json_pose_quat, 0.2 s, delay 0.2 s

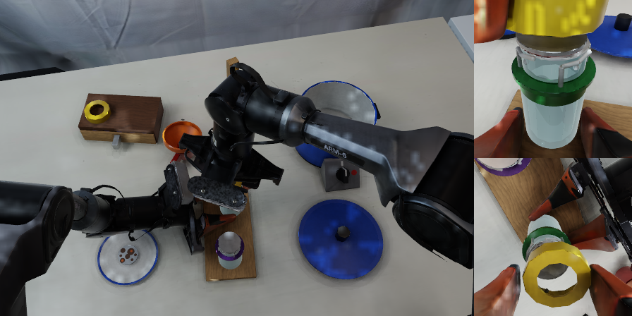R 322 -17 118, 6 5 -100, 54 84 7, 49. L 318 -7 25, 5 -94 -34, -100 -5 0, 41. Camera -9 39 743, 50 -11 -86, -21 -98 0
{"right": {"position": [0.322, -0.017, 0.118], "rotation": [0.021, 0.282, 0.958, 0.033], "gripper": 0.049}, "left": {"position": [0.318, -0.007, 0.025], "rotation": [0.395, 0.595, -0.563, 0.416], "gripper": 0.041}}

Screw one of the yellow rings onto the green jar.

{"right": {"position": [0.320, -0.017, 0.113], "rotation": [0.014, 0.282, 0.959, 0.027], "gripper": 0.038}, "left": {"gripper": 0.032}}
